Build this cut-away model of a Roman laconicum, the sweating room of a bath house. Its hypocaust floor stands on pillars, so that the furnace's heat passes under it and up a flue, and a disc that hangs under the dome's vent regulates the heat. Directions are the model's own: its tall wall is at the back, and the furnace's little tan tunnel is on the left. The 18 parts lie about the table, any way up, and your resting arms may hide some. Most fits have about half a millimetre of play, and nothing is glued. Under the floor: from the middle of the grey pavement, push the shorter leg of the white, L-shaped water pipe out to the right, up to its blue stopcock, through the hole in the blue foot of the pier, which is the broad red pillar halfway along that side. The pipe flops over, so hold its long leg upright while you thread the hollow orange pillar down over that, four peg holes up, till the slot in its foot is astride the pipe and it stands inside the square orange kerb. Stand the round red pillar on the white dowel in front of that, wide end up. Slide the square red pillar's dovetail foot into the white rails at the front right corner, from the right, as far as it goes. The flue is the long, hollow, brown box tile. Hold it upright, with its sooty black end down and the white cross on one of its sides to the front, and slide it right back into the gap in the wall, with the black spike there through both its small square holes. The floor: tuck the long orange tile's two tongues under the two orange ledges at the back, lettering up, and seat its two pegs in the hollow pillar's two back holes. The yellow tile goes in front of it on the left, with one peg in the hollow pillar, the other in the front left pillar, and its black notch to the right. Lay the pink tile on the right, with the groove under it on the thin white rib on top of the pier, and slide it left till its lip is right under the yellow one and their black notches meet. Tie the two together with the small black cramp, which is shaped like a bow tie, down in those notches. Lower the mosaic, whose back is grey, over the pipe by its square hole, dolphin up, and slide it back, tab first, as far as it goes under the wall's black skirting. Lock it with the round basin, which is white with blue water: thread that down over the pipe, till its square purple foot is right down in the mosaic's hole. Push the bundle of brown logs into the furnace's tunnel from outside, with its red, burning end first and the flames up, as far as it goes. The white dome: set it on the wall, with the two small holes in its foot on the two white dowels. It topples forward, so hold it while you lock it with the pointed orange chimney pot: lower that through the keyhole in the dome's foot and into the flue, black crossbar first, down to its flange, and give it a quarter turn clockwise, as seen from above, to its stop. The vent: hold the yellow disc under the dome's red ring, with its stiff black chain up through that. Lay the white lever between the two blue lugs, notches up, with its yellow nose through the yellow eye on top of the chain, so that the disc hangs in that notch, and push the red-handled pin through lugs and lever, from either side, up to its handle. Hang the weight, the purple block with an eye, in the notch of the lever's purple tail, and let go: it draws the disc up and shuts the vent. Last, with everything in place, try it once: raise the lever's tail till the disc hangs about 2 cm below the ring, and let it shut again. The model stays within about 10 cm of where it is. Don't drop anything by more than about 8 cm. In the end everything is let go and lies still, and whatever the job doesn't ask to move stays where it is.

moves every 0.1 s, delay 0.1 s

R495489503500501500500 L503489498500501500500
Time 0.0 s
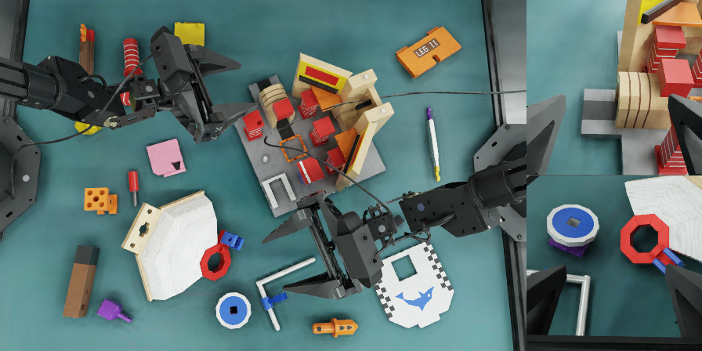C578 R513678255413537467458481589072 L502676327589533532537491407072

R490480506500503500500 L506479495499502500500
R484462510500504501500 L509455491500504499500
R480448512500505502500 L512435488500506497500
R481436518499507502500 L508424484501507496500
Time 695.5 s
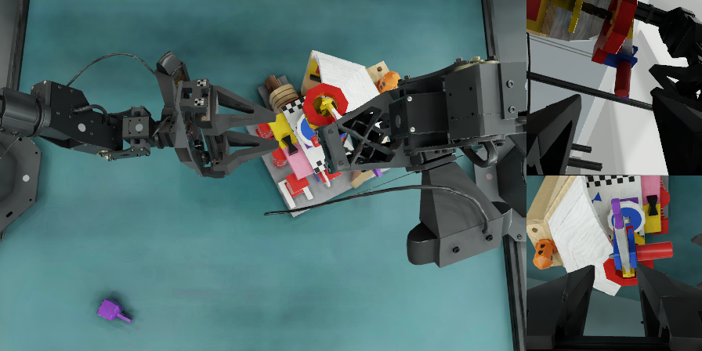C578 R539624291490598517403494477030 L507645295600497503496405530049

R519474513490531520500 L453527438521516527500
R521479512489531519500 L456528432520521525500
R521481511488530519500 L458526433521525522500
R521482510487530520500 L457526433521528520500
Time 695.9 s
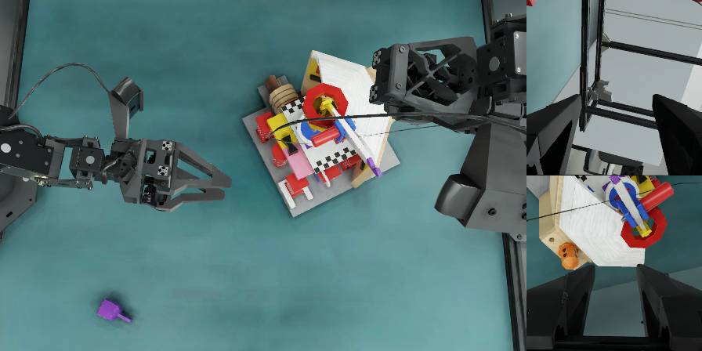C578 R546615296472595512406470518030 L493652274595528485529404502049

R522483509486530520500 L456525438522529518500
R522484508485529519500 L455523441523530516500
R521486507484528519500 L456521447524531513500
R520487506483528519500 L457517451524532510500
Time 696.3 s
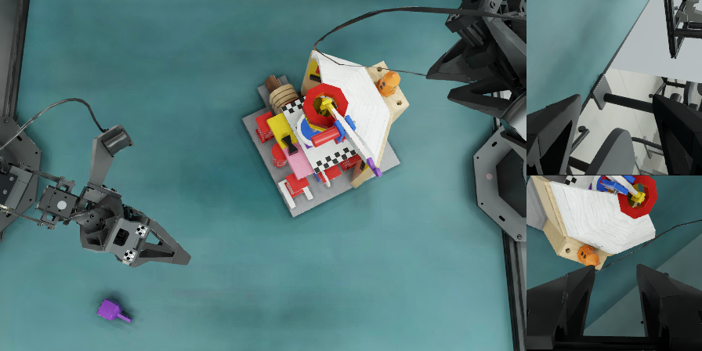C578 R554609299454588510430457557030 L478660254578553466541416464049

R520488504482528519500 L458516458525533508500
R520490504481527518500 L459515464525533507500
R520491503480526519500 L460514471524531507500
R519492503480525519500 L460514475524531506500
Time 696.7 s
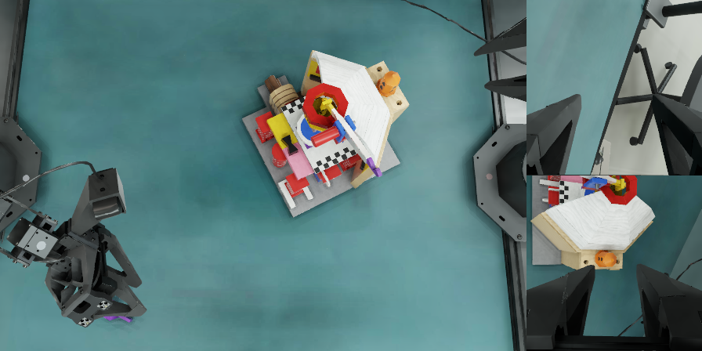C578 R562604301437577511466461586030 L464666242557571459527437428049

R519493502479524519500 L464515482525532504500
R518493502478523519500 L467516486526532503500
R517494501478522519500 L470518492527531503500
R516495501477521519500 L472519496527532503500
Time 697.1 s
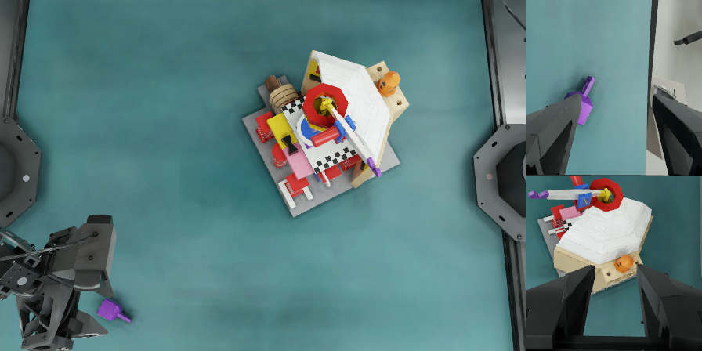C578 R571600302423563514504483598030 L453671238539585465497463407049

R511497500482515515500 L477519502527531503500
R508499501486512511500 L480520506527530504500
R501501501492507506500 L487521505522524503500
R497502500496502502500 L492523503517520503500
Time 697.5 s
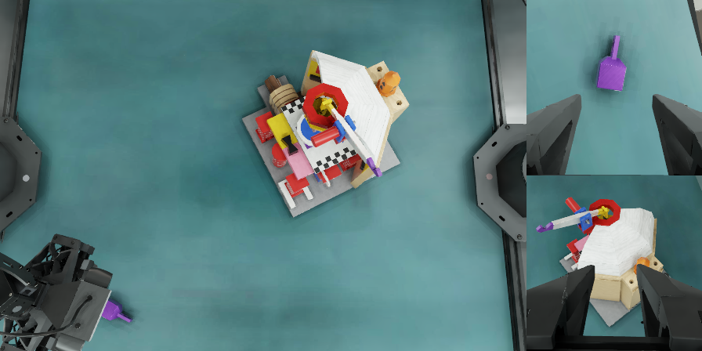C578 R576598302416552517521503598030 L447677240526595482465492407049

R494504499 L497523500510512501500
R494504500 L499523499506507501500
R494504501 L498515497503504501500
R494504502 L495509498502503501500
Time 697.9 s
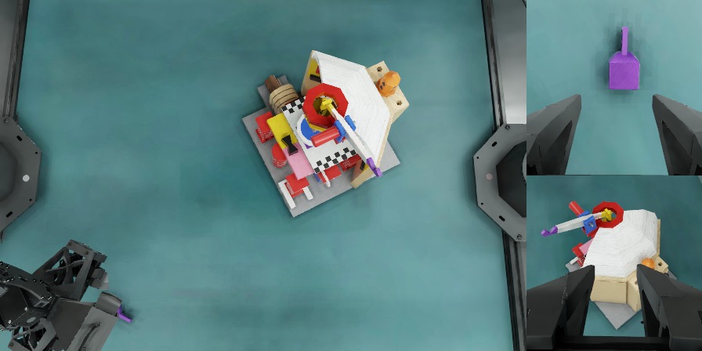C578 R576597302416552516521504598030 L448683240524596487456499410049

R494504502 L494506500502502501500
R494504502 L494505499
R494504501 L494504499
R494504501 L494505500
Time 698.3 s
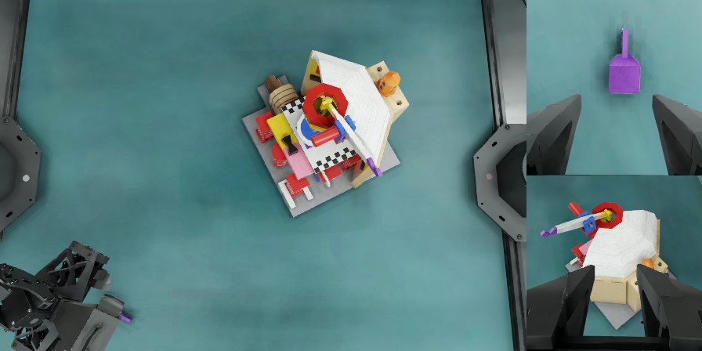C578 R576597302416551516521504598030 L448683240524596487456499410049

R494504501 L494504499
R494505501 L494504499
R494504501 L494505500
R494504501 L494504499
R494504501 L494505500
R494505501 L494504500
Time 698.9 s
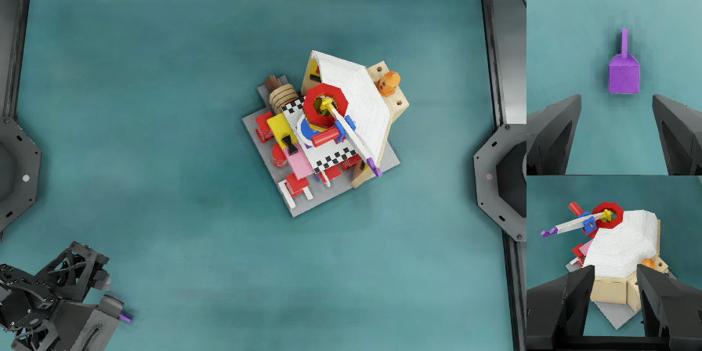C578 R576597302416551516521504598030 L448683240524596487456499410049

R494505501 L494505500
R494505501 L494505500
R494504500 L494504500
R494505500 L494505500
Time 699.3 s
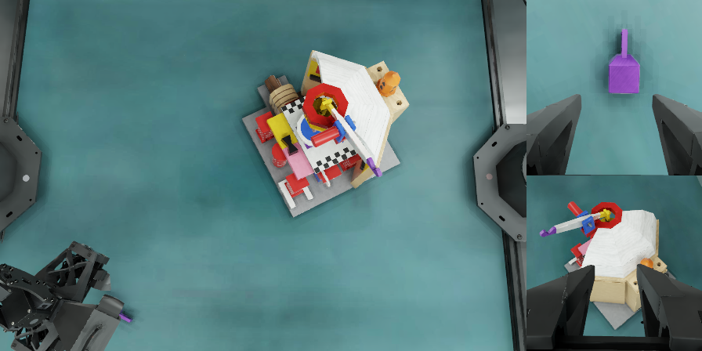C578 R576597302416552516521504598030 L448683240524596487456499410049

R494504501 L494504499
R494504501 L494505500
R494504501 L494504499
R494504501 L494504500
R494504502 L494504499
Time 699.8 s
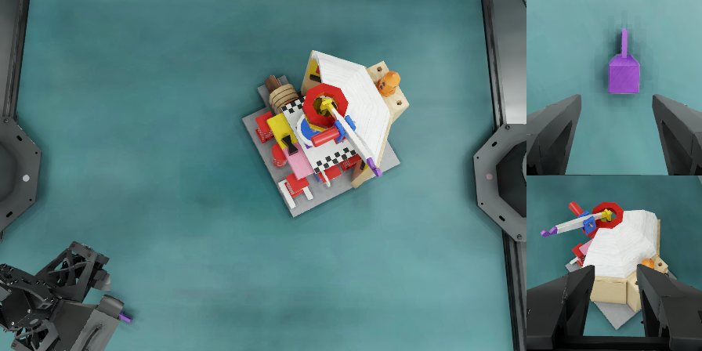C578 R576597302416552516521504598030 L448683240524596487456499410049

R494504501 L494504500
R494505501 L494504499
R494504501 L494504499
R494504501 L493504500
R494504500 L494514497
R494504501 L494522496
R494505501 L492521497
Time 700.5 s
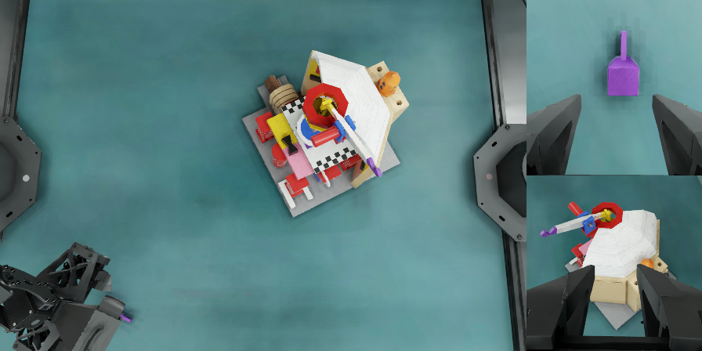C578 R576597302416552516521504598030 L448686239524596487456499410049

R494504500 L493520498
R494504500 L494520498
R494505500 L494520498
R494504501 L493516499502502501500
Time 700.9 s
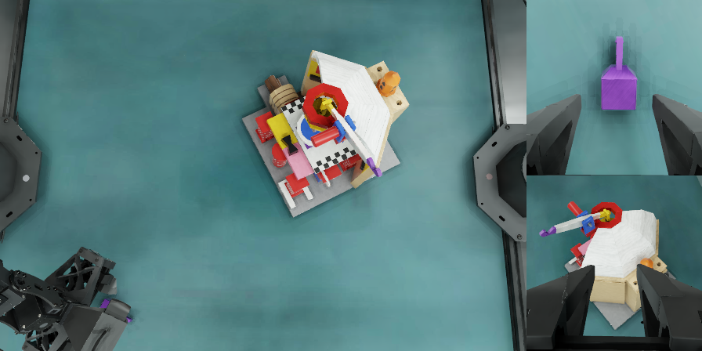C578 R576597302416552516521504598030 L449691238524596487456499410049

R494504501 L494513499502503501500
R494505501 L494512499
R494504501 L495513500
R495504501 L495512500
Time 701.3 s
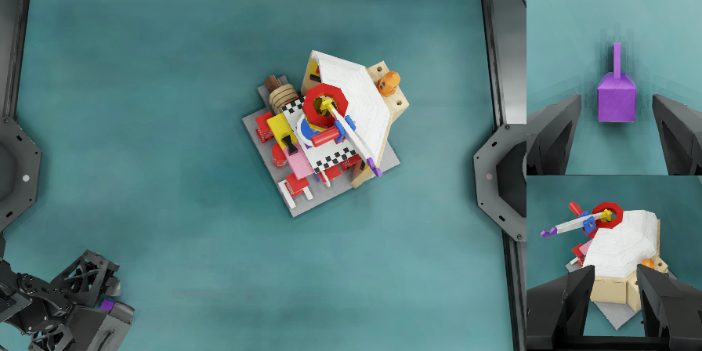C578 R576597302416552516521504598030 L449694238524596487455499411049

R494504501 L496511501
R494504501 L496510501501500501500
R494504501 L495508501
R494504501 L494507502
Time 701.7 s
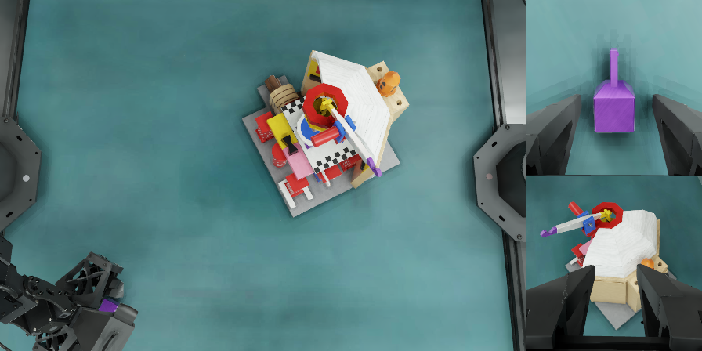C578 R576597302416552516521504598030 L450696237525596487455499411049

R494505501 L494505503
R494504501 L494505503
R494505501 L493505503
R494504501 L493505503
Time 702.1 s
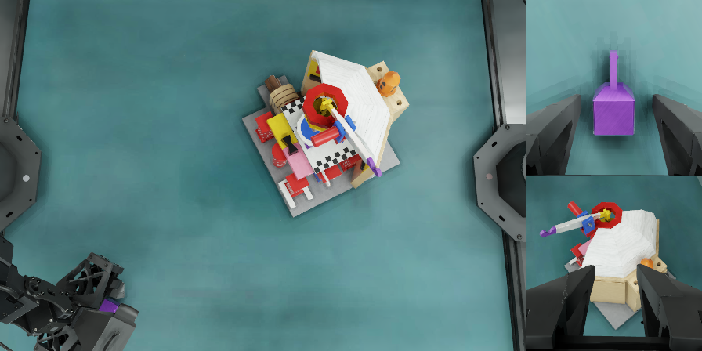C578 R576597302416552516521504598030 L450697237525596486455499411049

R494504500 L493505503
R494504501 L493505503
R494504501 L493505503
R494504501 L493505503
R494505501 L493504503
R494505501 L493505503
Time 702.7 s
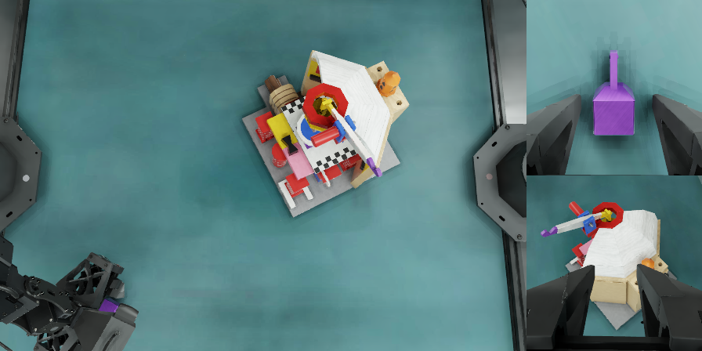C578 R576597302416551516521504598030 L450697237525596486455499411049

R494505501 L493505503
R494505501 L493504502
R494504500 L493505503
R494504500 L493505503
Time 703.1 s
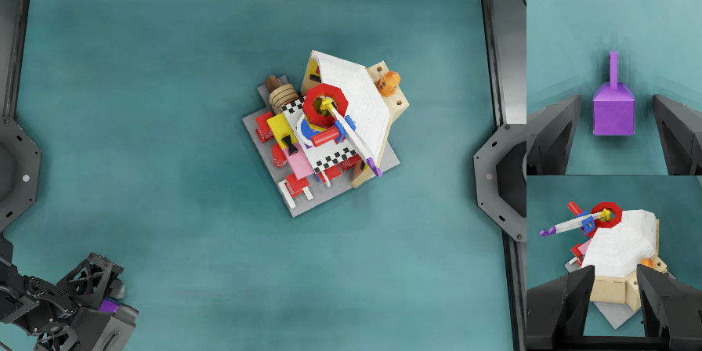C578 R576598302416552516521504598030 L450697237525596486455499411049

R494504500 L494505504
R494504500 L493505503
R494504501 L494504503
R494504500 L493505503
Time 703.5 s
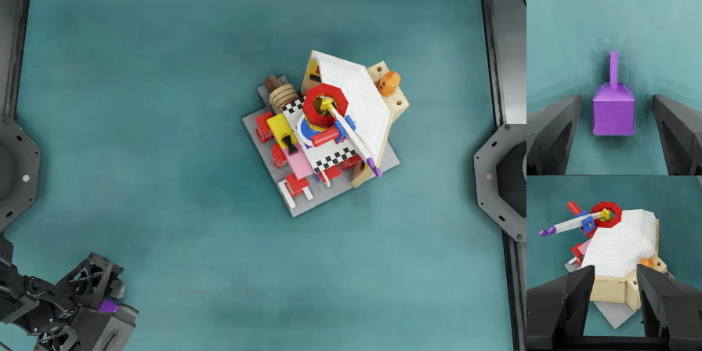C578 R576598302416552516521504598030 L450697237525596486455499411049

R494504501 L493505503
R494504501 L494504503
R494504501 L494504503
R495504501 L493505504
R495504502 L493505503
R494504502 L490506504503501502500
R494504502 L489506505503501502500
R494504501 L490506506503501502500
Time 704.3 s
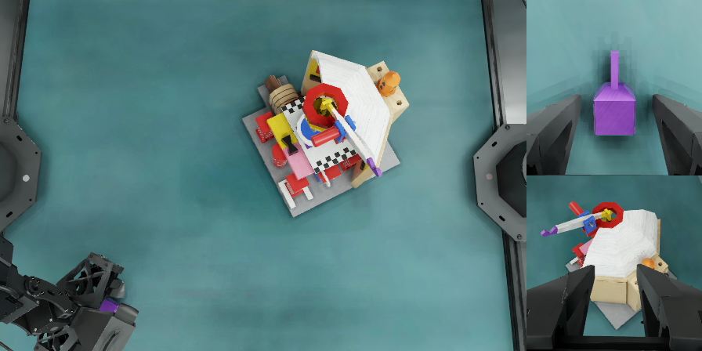C578 R576598302416552516521504598030 L450697237525596487455500411049

R494504502 L490505503502501502500
R494505501 L490505503
R494505501 L491505503
R494504501 L491504502
R494504501 L492504502
R494505500 L491504502
R494504501 L492504502
R494504500 L492504502
